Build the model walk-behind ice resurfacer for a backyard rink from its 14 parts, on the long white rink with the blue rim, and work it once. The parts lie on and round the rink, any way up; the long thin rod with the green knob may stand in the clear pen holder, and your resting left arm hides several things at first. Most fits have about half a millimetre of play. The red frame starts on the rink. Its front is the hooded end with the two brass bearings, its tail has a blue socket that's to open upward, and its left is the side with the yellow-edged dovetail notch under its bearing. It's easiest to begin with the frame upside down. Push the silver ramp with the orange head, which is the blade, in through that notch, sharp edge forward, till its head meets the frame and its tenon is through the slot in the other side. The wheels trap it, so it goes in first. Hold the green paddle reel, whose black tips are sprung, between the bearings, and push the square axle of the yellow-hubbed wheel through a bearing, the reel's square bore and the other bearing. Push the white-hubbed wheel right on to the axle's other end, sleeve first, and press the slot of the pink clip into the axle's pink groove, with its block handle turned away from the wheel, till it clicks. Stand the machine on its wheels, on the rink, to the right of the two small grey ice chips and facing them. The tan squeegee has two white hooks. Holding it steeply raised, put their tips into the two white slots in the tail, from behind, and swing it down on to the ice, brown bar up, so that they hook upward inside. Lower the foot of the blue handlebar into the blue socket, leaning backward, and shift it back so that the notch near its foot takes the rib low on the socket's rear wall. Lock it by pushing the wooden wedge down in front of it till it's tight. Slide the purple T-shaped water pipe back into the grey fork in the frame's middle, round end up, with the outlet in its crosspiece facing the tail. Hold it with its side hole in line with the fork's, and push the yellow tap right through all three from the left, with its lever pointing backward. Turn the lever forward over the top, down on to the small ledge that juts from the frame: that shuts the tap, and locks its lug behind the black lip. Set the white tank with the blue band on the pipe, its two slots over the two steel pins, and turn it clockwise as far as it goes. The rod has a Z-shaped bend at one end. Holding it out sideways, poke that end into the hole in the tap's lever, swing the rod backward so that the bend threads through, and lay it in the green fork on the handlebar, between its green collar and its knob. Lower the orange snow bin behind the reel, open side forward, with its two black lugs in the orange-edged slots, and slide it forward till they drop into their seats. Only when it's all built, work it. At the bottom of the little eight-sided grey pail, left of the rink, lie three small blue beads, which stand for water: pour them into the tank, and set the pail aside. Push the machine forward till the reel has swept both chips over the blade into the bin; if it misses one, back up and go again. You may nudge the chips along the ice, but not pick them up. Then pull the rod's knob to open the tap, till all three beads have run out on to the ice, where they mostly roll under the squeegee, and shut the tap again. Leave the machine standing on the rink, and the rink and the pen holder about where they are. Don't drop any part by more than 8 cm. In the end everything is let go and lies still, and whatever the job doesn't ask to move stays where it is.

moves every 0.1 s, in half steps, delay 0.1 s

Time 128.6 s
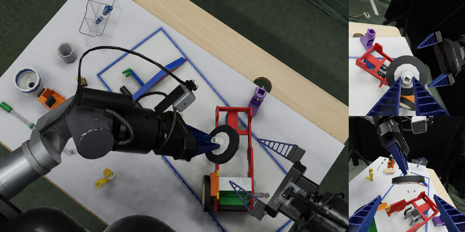C576 R528751290420515558554478581103e564694202 L517750297586550501535442426024e402712262

R491500509
R491498509503498496500
R491498509504498495500
R494498506
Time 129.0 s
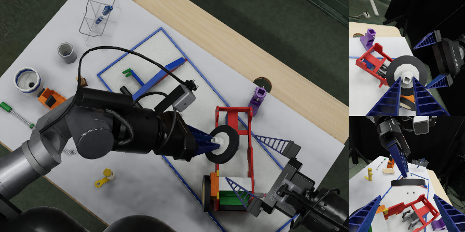C576 R526750291419515557552474581103e564694203 L517750297586550501535442426024e402712262

hold
hold
hold
R487504514
R476506522
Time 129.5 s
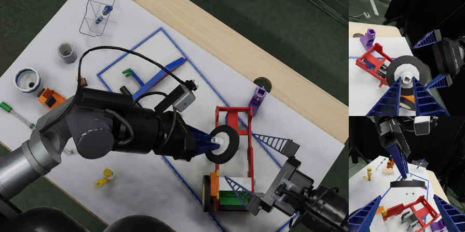C576 R525750292419515557552473581103e564694203 L517750297586550501535442426024e402712262

R476504519
R482506514
R483506511
R483504511
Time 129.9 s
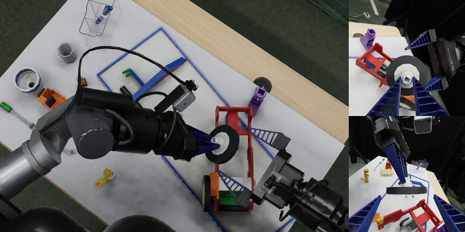C576 R521751296419515557552473581103e562695206 L517750297586550501535442426024e402712262

R487502509
R489502508
R488502507
R489502506
